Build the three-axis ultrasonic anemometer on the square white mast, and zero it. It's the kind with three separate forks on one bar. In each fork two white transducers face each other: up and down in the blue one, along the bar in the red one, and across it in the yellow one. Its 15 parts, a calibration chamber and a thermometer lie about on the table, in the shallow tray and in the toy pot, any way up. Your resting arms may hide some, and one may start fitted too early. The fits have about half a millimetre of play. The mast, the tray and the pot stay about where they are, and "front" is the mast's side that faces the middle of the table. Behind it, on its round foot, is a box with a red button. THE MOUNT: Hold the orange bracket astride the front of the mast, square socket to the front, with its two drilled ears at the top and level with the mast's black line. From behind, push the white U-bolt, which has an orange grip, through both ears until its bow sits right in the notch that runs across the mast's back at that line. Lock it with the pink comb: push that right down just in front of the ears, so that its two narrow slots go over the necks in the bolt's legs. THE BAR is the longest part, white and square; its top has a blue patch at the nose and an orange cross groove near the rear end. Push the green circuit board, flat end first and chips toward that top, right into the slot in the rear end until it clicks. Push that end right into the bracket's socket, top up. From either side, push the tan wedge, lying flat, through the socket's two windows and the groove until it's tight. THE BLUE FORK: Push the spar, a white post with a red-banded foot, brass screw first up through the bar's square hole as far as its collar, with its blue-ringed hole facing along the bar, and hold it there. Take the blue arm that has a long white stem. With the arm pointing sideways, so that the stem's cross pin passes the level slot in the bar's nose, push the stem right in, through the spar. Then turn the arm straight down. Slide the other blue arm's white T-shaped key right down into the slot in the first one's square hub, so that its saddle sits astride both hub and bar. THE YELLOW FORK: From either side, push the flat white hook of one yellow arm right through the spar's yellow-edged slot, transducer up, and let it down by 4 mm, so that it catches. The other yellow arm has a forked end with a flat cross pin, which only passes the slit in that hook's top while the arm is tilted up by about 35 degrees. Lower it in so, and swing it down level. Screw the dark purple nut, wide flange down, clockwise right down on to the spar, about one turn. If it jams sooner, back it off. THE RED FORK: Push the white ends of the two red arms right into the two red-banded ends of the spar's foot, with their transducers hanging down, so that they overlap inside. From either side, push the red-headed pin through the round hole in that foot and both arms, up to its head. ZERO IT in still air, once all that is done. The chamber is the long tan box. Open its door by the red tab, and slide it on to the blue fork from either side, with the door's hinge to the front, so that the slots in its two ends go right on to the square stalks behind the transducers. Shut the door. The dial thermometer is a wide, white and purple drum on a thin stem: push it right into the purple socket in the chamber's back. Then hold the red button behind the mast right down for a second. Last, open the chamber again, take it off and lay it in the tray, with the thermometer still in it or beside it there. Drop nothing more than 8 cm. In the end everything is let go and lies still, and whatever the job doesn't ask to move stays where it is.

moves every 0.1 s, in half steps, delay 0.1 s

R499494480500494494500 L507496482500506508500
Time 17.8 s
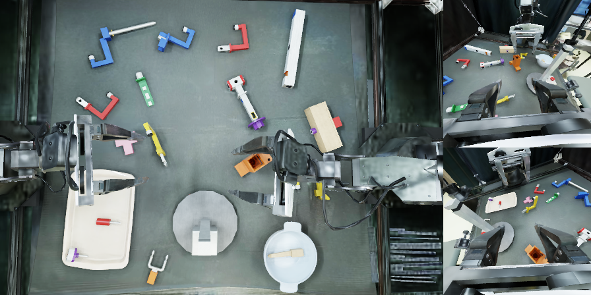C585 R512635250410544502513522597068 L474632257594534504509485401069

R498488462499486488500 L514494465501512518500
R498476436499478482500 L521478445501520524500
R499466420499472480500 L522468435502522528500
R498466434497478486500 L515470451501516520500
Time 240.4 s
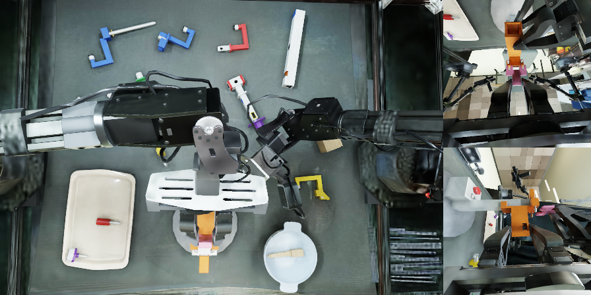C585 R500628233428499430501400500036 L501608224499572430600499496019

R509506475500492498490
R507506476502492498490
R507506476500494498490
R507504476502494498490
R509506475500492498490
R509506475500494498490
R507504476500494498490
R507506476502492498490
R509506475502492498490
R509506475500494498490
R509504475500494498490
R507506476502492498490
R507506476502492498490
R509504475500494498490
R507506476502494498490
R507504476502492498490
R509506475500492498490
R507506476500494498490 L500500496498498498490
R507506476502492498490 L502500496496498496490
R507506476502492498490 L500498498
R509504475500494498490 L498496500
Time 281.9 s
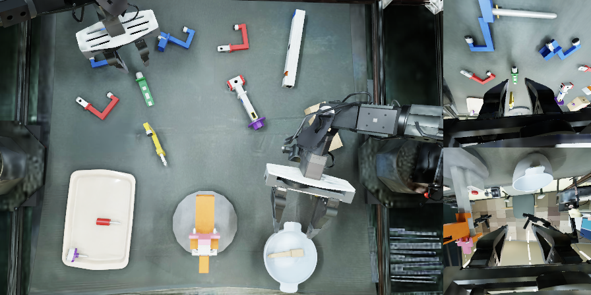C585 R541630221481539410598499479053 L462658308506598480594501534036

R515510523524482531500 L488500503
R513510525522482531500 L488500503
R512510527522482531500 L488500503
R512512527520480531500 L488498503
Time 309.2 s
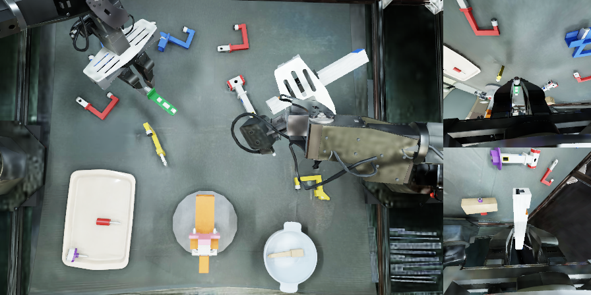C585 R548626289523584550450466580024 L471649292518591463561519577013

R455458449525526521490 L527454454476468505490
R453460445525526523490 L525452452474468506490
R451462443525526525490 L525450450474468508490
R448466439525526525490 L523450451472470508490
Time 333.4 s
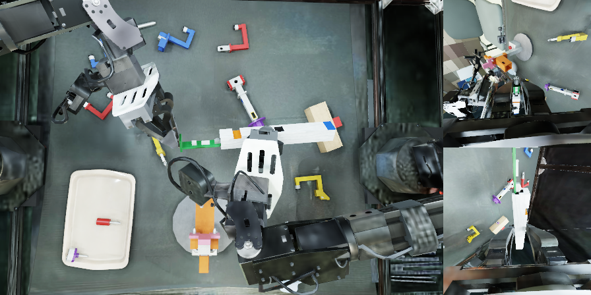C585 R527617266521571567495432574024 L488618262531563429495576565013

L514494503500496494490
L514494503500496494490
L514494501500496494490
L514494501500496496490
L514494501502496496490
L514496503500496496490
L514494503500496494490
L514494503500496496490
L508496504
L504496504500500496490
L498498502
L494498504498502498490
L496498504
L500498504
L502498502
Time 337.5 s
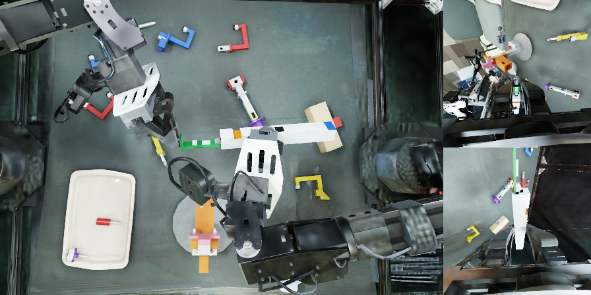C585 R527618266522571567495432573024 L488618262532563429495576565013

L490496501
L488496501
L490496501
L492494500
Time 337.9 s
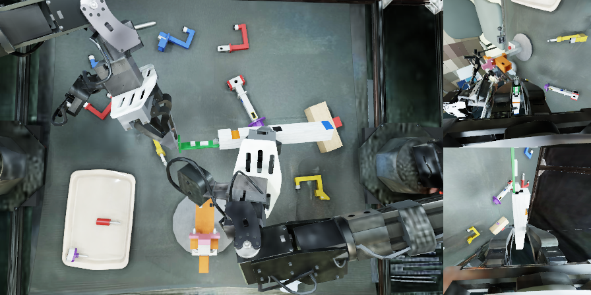C585 R526618267520571567495432573024 L488618262532563429495576565013

L494494502
L494494502
L494494502
L494494502
L494494502
L496494502
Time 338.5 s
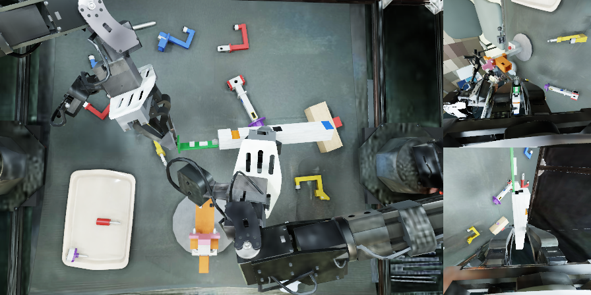C585 R526618266520571567495432573024 L487618262533563430495576565013

L498498502
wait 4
L498500502502500500490
L498500504
L500500504
L502502504502498498490
L506502502
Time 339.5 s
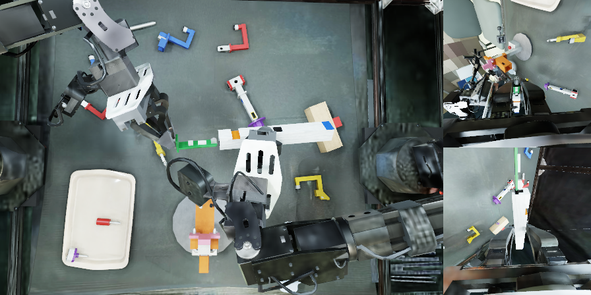C585 R526618266521571567495432573024 L487618262534563430495575566013

L506500502
L506500498
L508500498502498500490
L510500497
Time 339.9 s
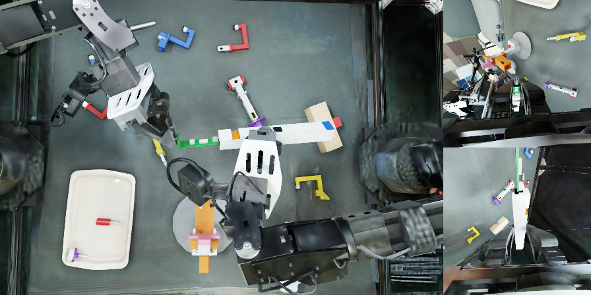C585 R526618266521571567495432573024 L488618262535563431495575566013

L510500497
L510500495502498500490
L512500497
L510500497
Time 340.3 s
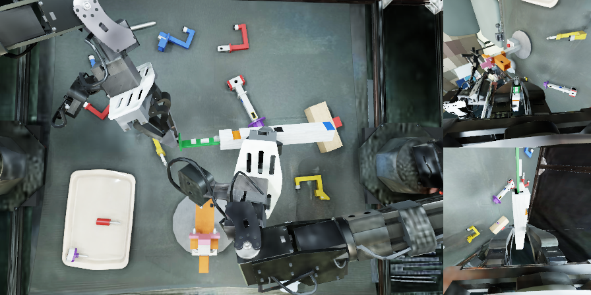C585 R527618266521571567495432573024 L488618262536564432495574567013

L508498498
L508500498
L508498498
L508498498
L508498498
L508498498
L508500498
L510500497
L508498498
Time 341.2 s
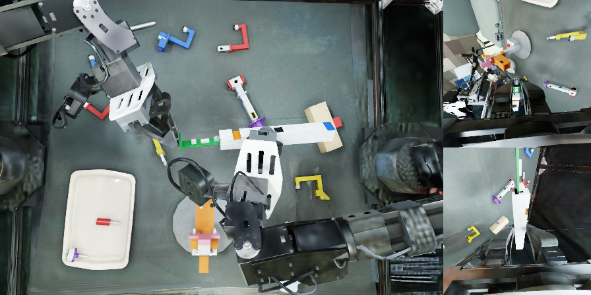C585 R527618266521571567495432574024 L488618262536564432494574567013

L508498498
L510500497
L510498497
L510500497
R500500502 L504500494500500500490
R502496502500500498490 L497498490500504500490
R502494504 L495498488498506500490
R504496504 L497498490
R506498504 L497500490
R508498502 L498500494
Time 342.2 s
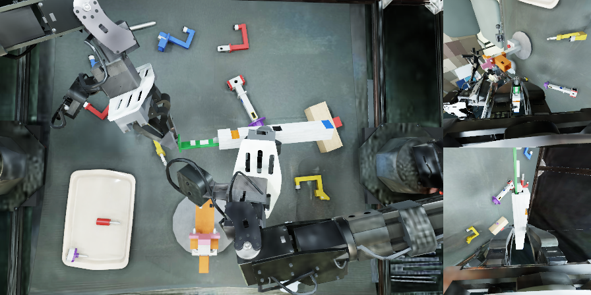C585 R526617267520571568494432573024 L488618262535564431495574567013

R508498500 L498500494
R508498500 L500500494
R508498500 L500500492
R506498500 L500500494
R508500502 L500500494
R508498500 L500500494
R508500500 L500502494
R508498500 L500500492
R508500500 L500500494
R508500500 L500502494
R508498500 L500500494
R508498500 L500500496500502502490
R508500502 L502498498
R508500500 L502496500500502504490
R508500502 L502496502
R508498502 L504500502
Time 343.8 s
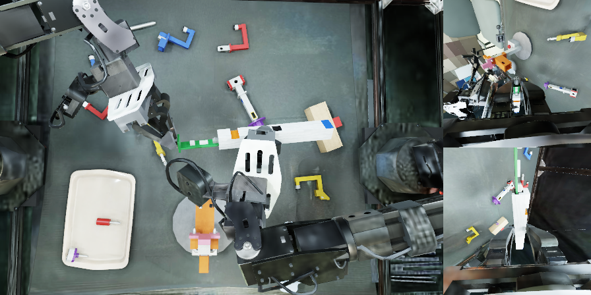C585 R526617267520571568494432573024 L488617262534564431495574567013

R508498500 L506502502
R508500500 L512506501
R508500500 L516504501
R508500500 L524504503
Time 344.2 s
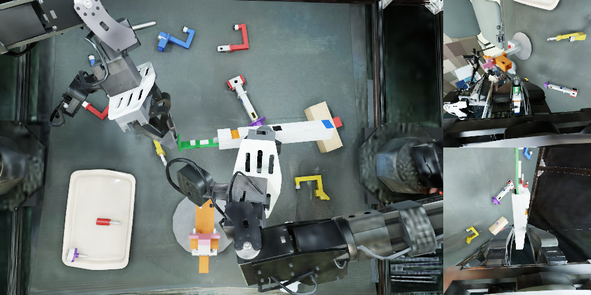C585 R526617267520571568494432573024 L488617262533564431495574567013

R508500500 L528502500
R508500500 L530502502
R508500500 L532504500
R506500500 L530502500
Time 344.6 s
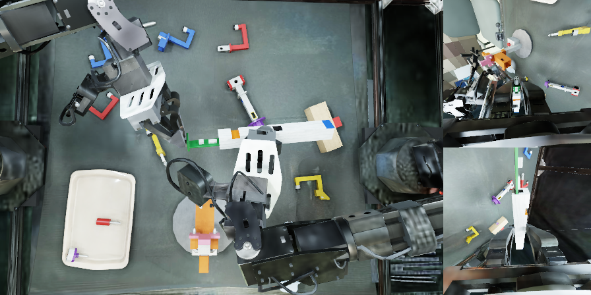C585 R526617267521571568494432573024 L492617262533565431494574567013

L530502502
L530502502
L532502504
L530502502
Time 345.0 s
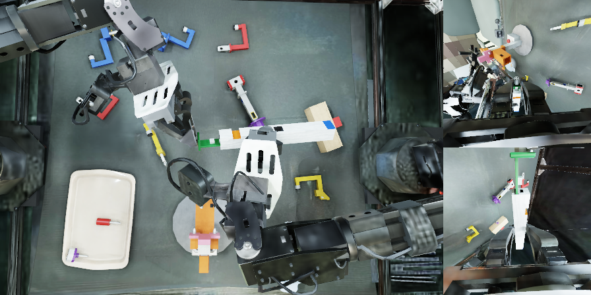C585 R527617266521571567494432573024 L496617263533565431494574567013

L530502502
L530500502
L526504502
L522502501
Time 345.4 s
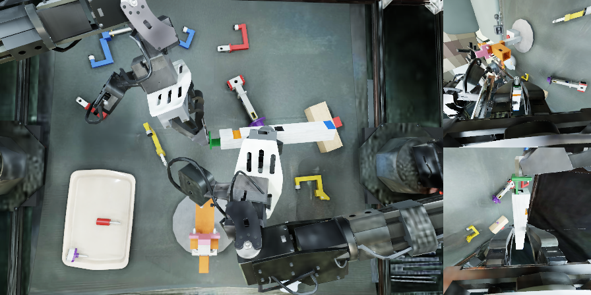C585 R527617267521571567494432573024 L501617263533565431494574567013

L514502501
L510502499
L508500500500498500490
L510498501
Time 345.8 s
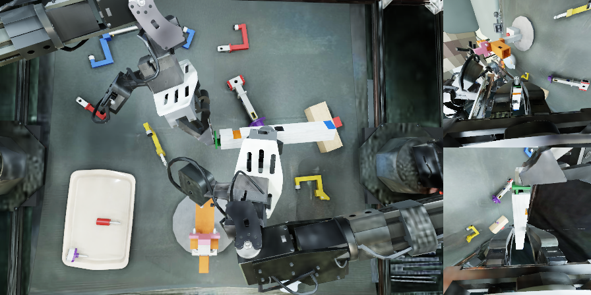C585 R527617267521571567494432574024 L503617263533565431494574567013

L512496499498496498490
L514494501
L516494499498496496490
L516492501496496496490
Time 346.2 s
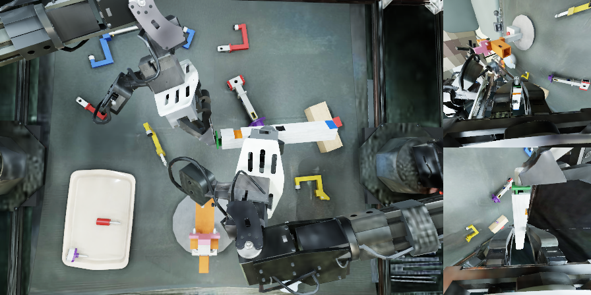C585 R527617267522571567494432574024 L503617263534564431494574567013

L514494499496496496490
R498502498 L512494499
L512494499
R498504498 L510494499
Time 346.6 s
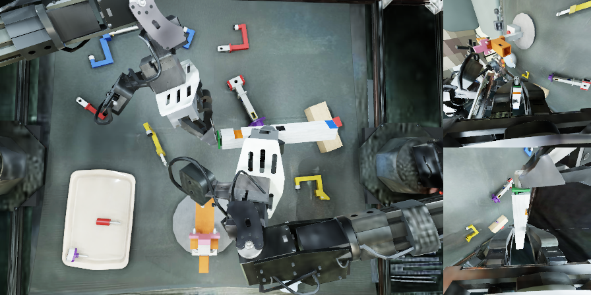C585 R527617267522571567494432574024 L504617263535564431494575566013

L510494499
L510494499
L510494499
R498502498 L510496499
L510494499
L510494499
L510494499
L508494500
L510494499
L508494500
L504498500500500500490
L500502500
L500502500500500500514
L500500500500500500514
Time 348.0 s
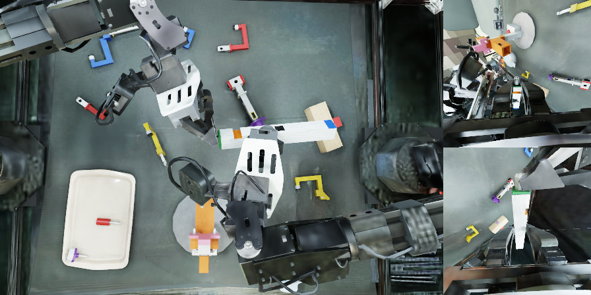C585 R527617267522571567494432573024 L504617263536564432494575566014

L500500498500500500511
hold
hold
R500496502
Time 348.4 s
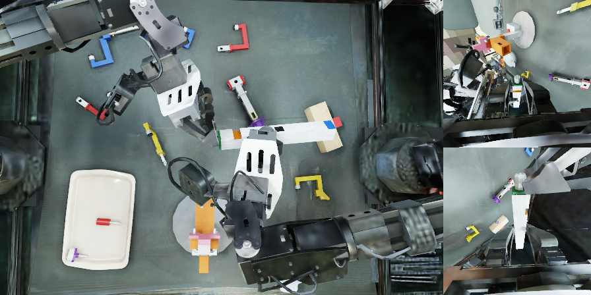C585 R527617267522571567494433574024 L505617263536564432494575566025

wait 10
L493484512
L486472527
L480466535506504498500
L476464541512508493500
L479480523521516489500
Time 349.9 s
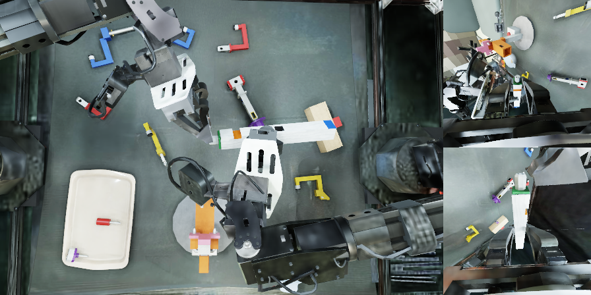C585 R527617267522571567494432573024 L502614266533565431495574567025

L482496505529524486500
L486506493533528486500
L487510485533530486500
R515498511494506498490 L485512483531532488500
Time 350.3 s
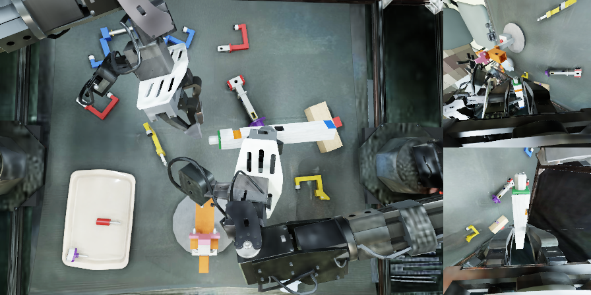C585 R527617267522571567494432573024 L498614266529573438510562578025

R527498524486512499490 L483516487531532488500
R536510540472512502490 L481518489531532490500
R539524548464506502490 L483518489531532490500
R529536542460494504490 L481516489529534490500
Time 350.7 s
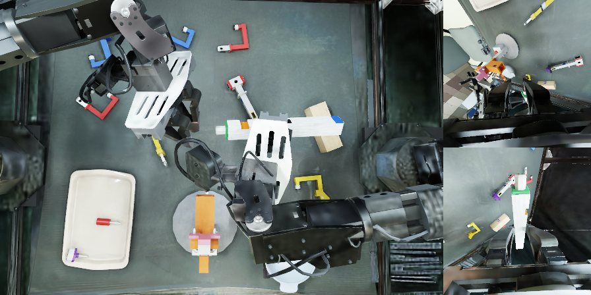C585 R531617271523578558499441580024 L495617264523582447530546584025

R518542533462486506490 L481514491529534490500
R503546524465478510490 L482514495528534492500
R497546516469474514490 L482514495530534492500
R489546511473470516490 L482514497530536492500
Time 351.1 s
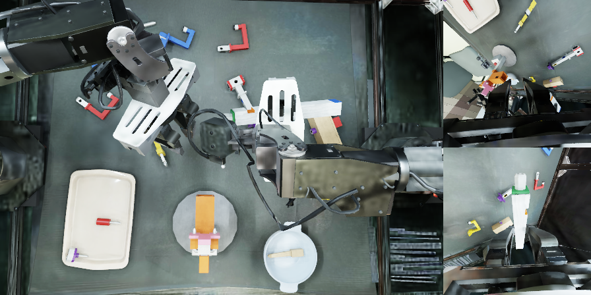C585 R533622277513590542493459591024 L492619262518588457550529582025

R484546507477470517490 L482514497530536492500
R480542503481468519490 L484514499528536492500
R478542503483468521490 L482512501528536492500
R474538500485466521490 L482514503528538494500
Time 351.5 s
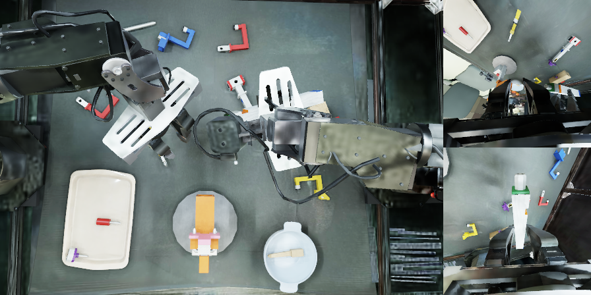C585 R529628279494595531479468592024 L489621260515594468568514572025

R472536500489468523490 L484512505528538494500
R470532496492468527490 L486512505528538494500
R470530496494470526490 L486510505528538494500
R468526496498470528490 L486510505528538496500
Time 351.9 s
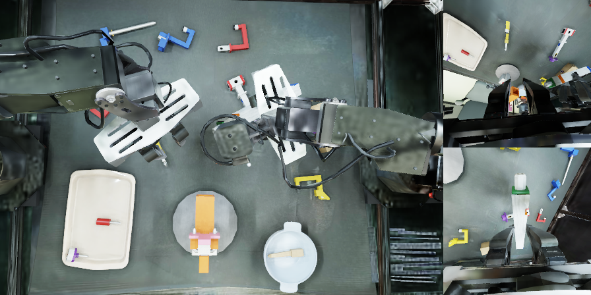C585 R523631280474594523464468587024 L486623260513597479583501556025

R468524496500472528490 L486512507528538496500
R468520494502474530490 L486512509528538496500
R470518494504476532490 L491510511528538496500
R470512496508478532490 L491510511528538498500
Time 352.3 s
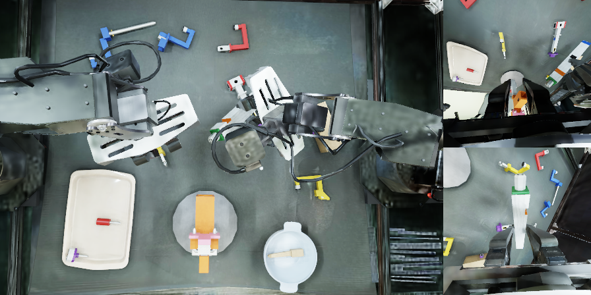C585 R517633279453586518455458579024 L484624260513599491593491536025

R470510498510480531490 L493508510530540496500
R472506500512482531490 L491508511530540498500
R474504502514484531490 L495506510528540496500
R478502501518486531490 L495506510528540498500
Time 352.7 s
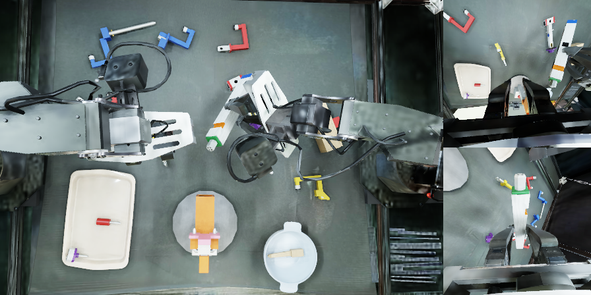C585 R511631279434573517454442567024 L482625261514599504598486511025

R482500503520486531490 L495506512528540500500
R482498499522486531490 L497506512528540500500
R484496499522488529490 L499506512528540498500
R488496495524490529490 L501504510528540498500
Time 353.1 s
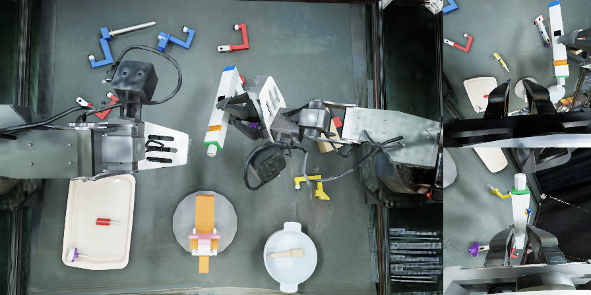C585 R507628279418555519461425553024 L480626262517598514598485486025

R489496491524490529490 L501504510528540500500
R491500486522492529490 L502504508528540500500
R491502481524492527490 L505504510528540500500
R493504478526494527490 L504502508528542500500
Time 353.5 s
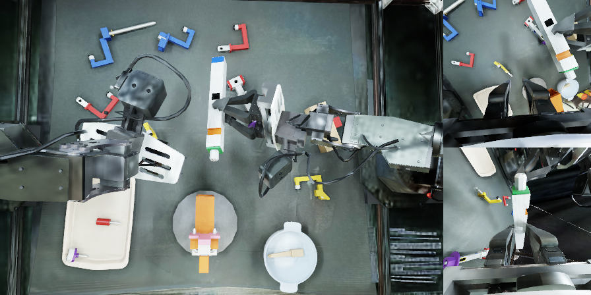C585 R505623278408534520475410536024 L480626262522595523592488462025

R495504480528496526490 L504502508528542502500
R497510478529500524490 L504502506528542502500
R497516478529504522490 L506502504530542502500
R494534468529508516490 L506502504530540502500
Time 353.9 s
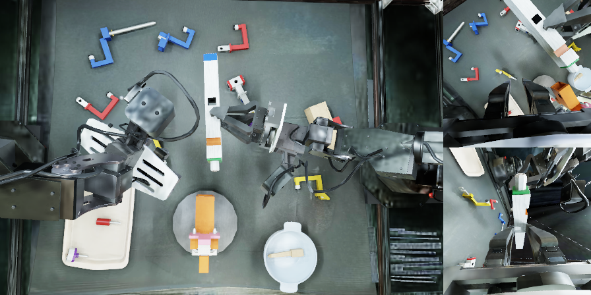C585 R503620275403512522491402517024 L480627262528591531580496440025

R490544463529510514490 L508500504530540502500
R490554459520508507490 L510500501528540502500
R490552461512506501490 L508502500528540502500
R495538476504504498490 L508500502520528501500
